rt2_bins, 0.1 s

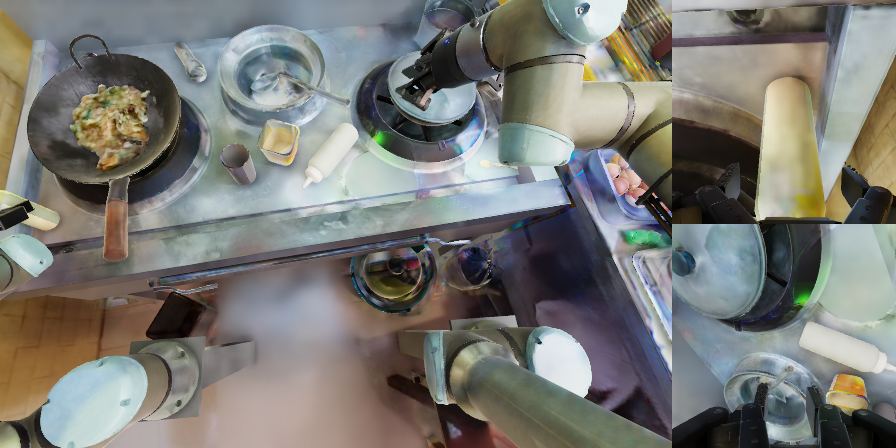R 515 -164 306, 49 30 -82, -84 43 -34, 34. L 378 699 108, 70 4 -71, -6 100 0, 83. Camera 82 16 753, 32 -6 -94, -6 -100 4

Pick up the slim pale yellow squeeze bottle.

0 128 128 128 128 128 128 156 129 128 127 128 128 128 131
